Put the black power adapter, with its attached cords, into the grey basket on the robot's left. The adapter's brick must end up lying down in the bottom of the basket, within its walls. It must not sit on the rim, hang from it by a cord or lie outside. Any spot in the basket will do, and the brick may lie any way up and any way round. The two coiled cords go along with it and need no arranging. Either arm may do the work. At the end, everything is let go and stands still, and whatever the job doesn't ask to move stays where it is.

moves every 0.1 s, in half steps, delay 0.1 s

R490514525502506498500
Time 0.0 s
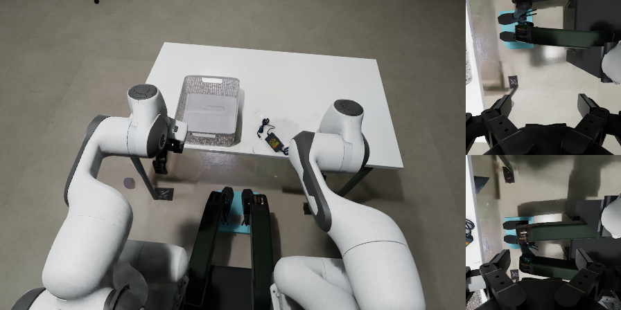C559 R572711360499600497494497400085e566640243 L451711370501600499490499400085e440641251

R482530550506512497500
R479536556506512497500
R482534552506514495500
R483528554508518495500
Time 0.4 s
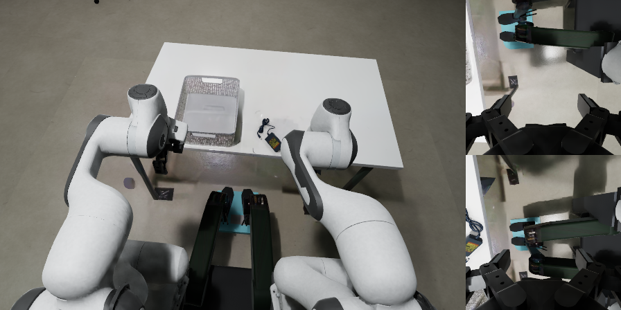C559 R569718370501600501484502401085e565637250 L451711370501600499490499400085e440641251

R479534560508518495500
R488524541504512498500
R490520541506514495500
R484522550509522493500
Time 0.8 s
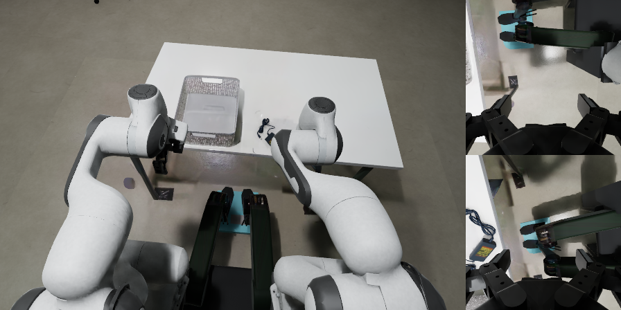C559 R565723379504600506472507404085e563634260 L451711370501600499490499400085e440641251

R479536558509522493500
R483538558509522493500
R487530557511524493500
R484526548509520493500
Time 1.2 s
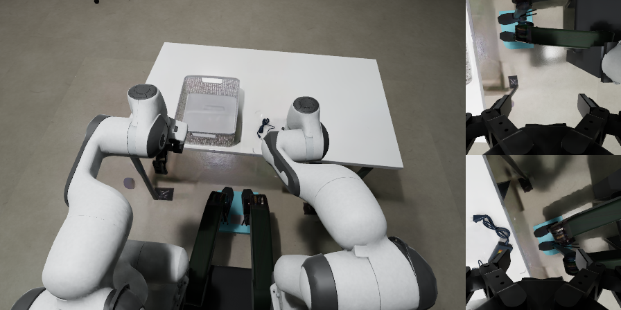C559 R561730391510599513456516411085e562632270 L451711370501600499490499400085e440641251

R484532550507520493500
R489532555509524493500
R486530551509520493500
R484534550509520493500
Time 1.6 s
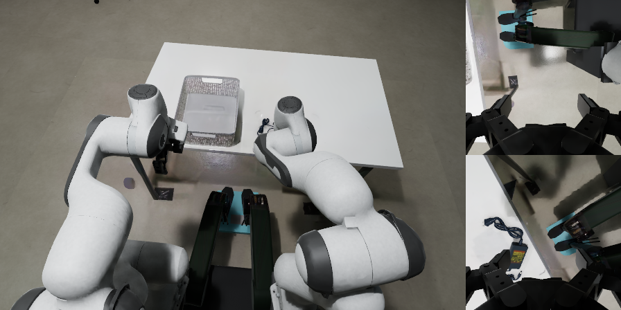C559 R557737401517597516444523420085e561632282 L451711370501600499490499400085e440641251

R489532553509522493500
R487534553507520493500
R489538553507520493500
R491536553509520493500
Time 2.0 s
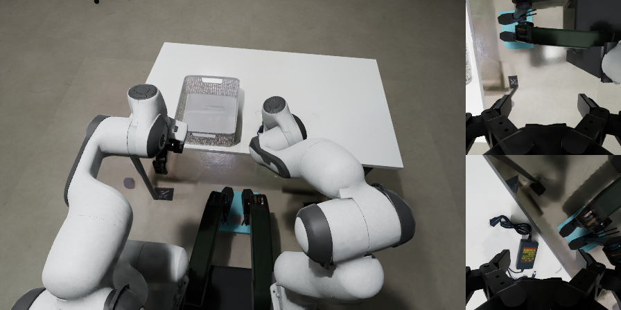C559 R555743410523596519435529430085e563633294 L451711370501600499490499400085e440641251

R487542557511522493500
R491548557509520493500
R493546555507516493500
R494540545506514495500
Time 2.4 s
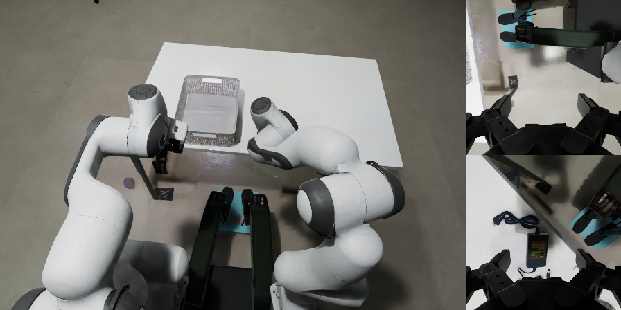C559 R552752421530593521426537443085e566637309 L451711370501600499490499400085e440641251

R497528536504510496500
R500524526502506498500
R500522520
R502520518502502498500
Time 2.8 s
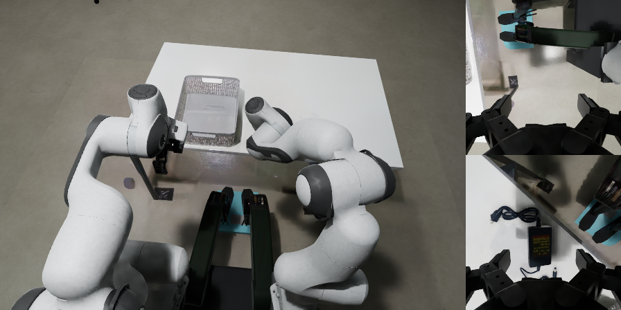C559 R552759428533592521424539449085e567641319 L451711370501600499490499400085e440641251

R501516516
R499512512
R501512510
R501512510
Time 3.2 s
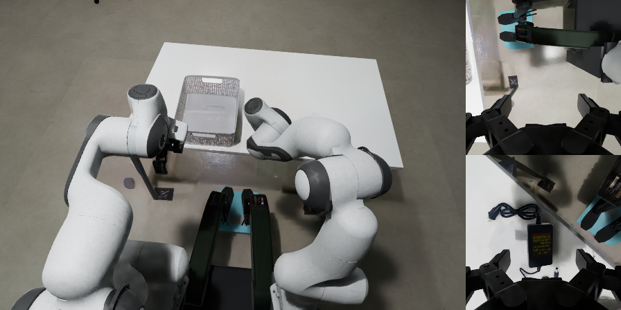C559 R552762430534592522423540450085e568644323 L451711370501600499490499400085e440641251

R501514512502502500500
R501512512
R501508508
R500502504
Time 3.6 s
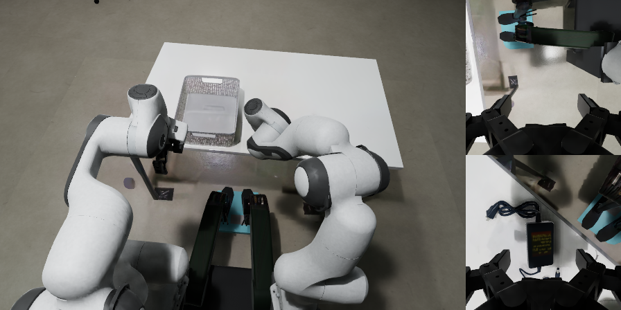C559 R552764432534592522423540451085e568645325 L451711370501600499490499400085e440641251

hold
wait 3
R509526513
R518548527
R514546527500498500500
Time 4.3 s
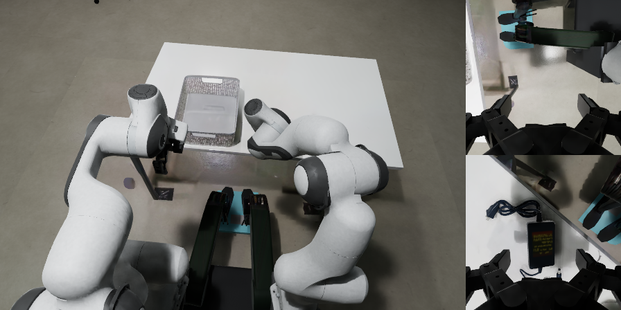C559 R554769434534591522423541451085e568647327 L451711370501600499490499400085e440641251

R512534521
R507522515
R511532515
R511532515500498502500
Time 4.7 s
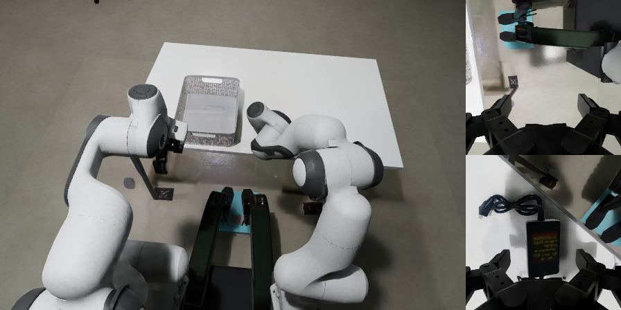C559 R556776438534591522424541450085e569651333 L451711370501600499490499400085e440641251

R507520509
R505514506e489506507
R504514504e487506507
R503516506
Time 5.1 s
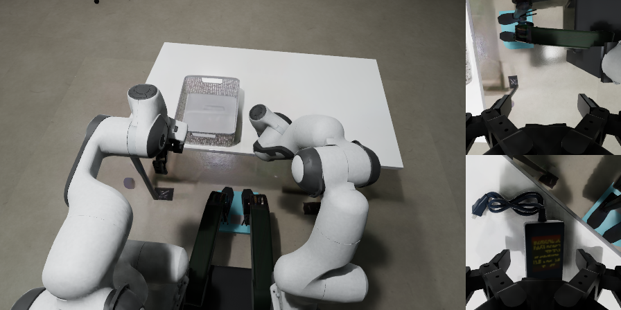C559 R558780439534591523424541450085e569654336 L451711370501600499490499400085e440641251

R504514504
R506512505
R504510504
R500506504500500500460
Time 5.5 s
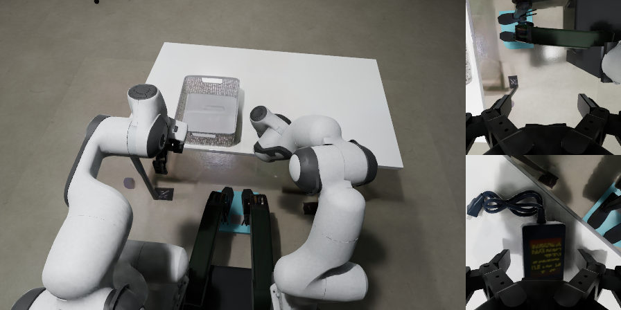C559 R559782440534591523424540449085e568655337 L451711370501600499490499400085e440641251

R500502502500500500460
R500500500500500500460
R502498498500500500460
R502498496500500500460
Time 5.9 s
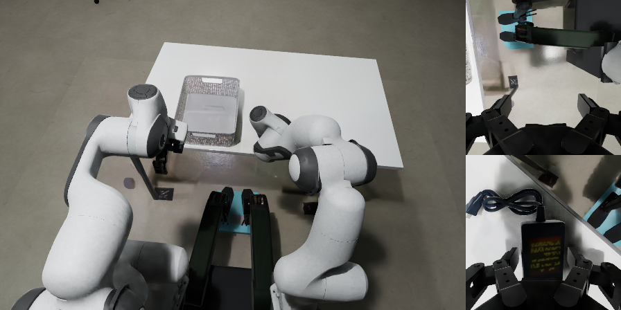C559 R558782440533591523424541449055e568655337 L451711370501600499490499400085e440641251

R504496496500500500460
R504498496498500500460
R500498498498500500460
R500498498500500500460
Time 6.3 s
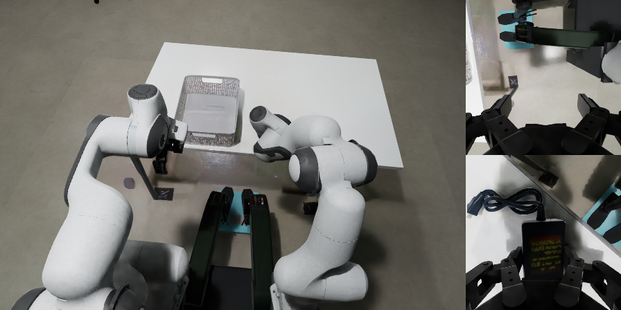C559 R558781439534591523424541449051e568655337 L451711370501600499490499400085e440641251

hold
hold
hold
hold
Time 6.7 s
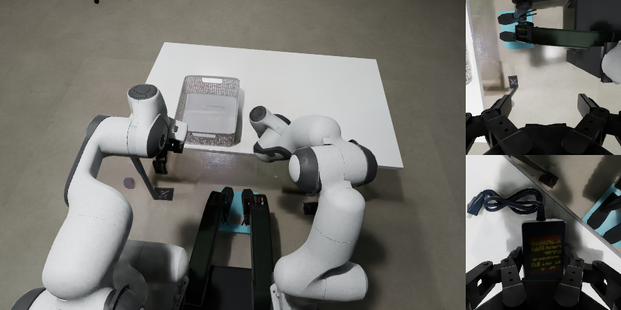C559 R558781439534591523424541449051e568654336 L451711370501600499490499400085e440641251

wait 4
R500470500
R500440500
R502408500
R500404496
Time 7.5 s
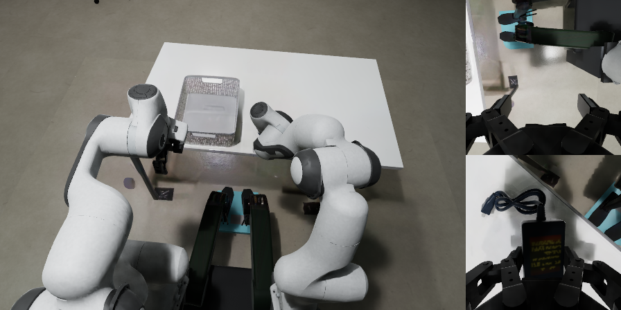C559 R558770440534591524424541449051e568650331 L451711370501600499490499400085e440641251

R496406498
R496404498498496500490
R490402503498488500490
R486402505498484500490
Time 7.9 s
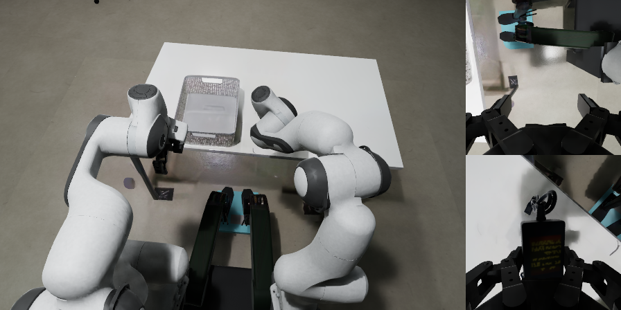C559 R557749440533591525427541446051e567643322 L451711370501600499490499400085e440641251

R479406508498482500490
R475408510498480500490
R469408513498482502490
R467410513498486502490
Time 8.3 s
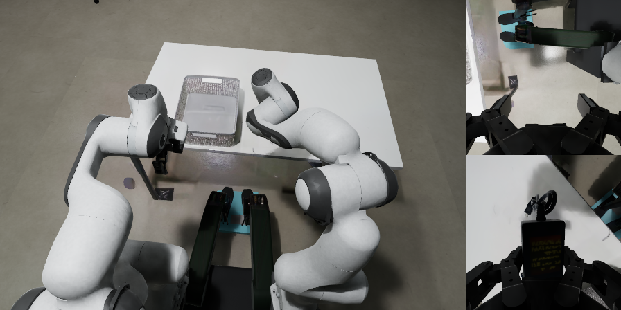C559 R552728442529591529435541436051e566639315 L451711370501600499490499400085e440641251

R479448508498492500490
R494488501
R502514500
R500504504
